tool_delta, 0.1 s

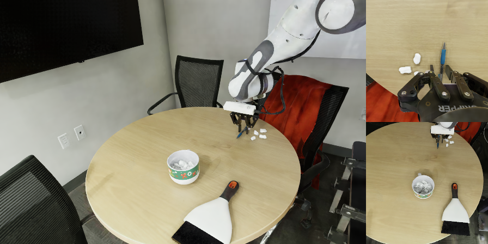R 248 567 885, 2 100 -2, -81 2 59, 35. Camera 587, -5 48 87, 100 10 0

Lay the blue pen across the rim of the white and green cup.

R498508505497499502501
